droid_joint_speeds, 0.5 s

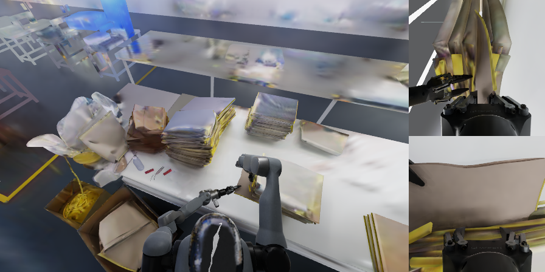R joints -141 -86 37 72 92 -39 -24, 543 -349 125, 3 -44 -90, 90 -38 21, 69. L joints 41 -80 34 -48 71 -23 -34, 484 -223 87, 32 -95 -1, -1 0 -100, 19. Camera -43 14 1371, 63 3 -77, 2 -100 -3

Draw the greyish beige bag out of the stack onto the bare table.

[0.00, 0.00, 0.00, 0.00, 0.00, 0.00, 0.00, 0.32, 0.03, 0.41, 0.01, -0.20, -0.06, -0.14, -0.16, 1.00]
